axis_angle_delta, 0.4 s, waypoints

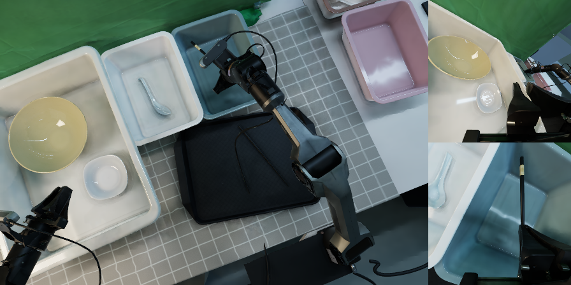R 558 -165 92, 41 5 -91, 45 -88 15, 4. L 360 322 227, 75 -56 -34, -29 -75 60, 22. Camera 217 0 982, 17 -7 -98, -34 -94 0

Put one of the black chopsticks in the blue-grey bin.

right position: 0.7 -0.1 -6.4; rotation: -0.10 0.95 -0.29 3.7; gripper: 0.0
left position: 0.0 0.0 0.0; rotation: -0.56 0.83 0.03 0.2; gripper: 2.3
